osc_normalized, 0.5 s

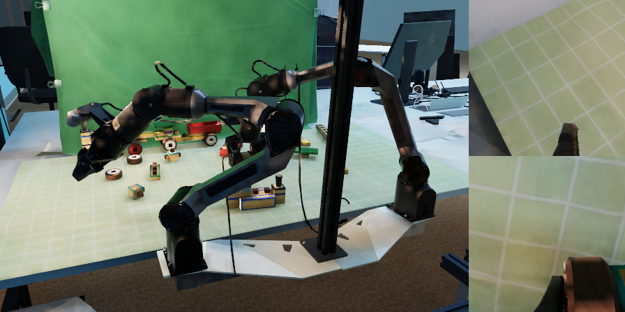R 283 55 85, 18 12 -98, 22 -97 -8, 75. L 109 475 186, 37 63 -68, 85 -52 -2, 52. Camera -689 424 499, 88 -31 -36, -33 -94 0

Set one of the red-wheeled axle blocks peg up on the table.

[-0.112, 0.379, -0.024, 0.255, -0.023, 0.275, -0.28, 0.005, 0.000, 0.002, 0.000, 0.000, 0.000, -0.05]
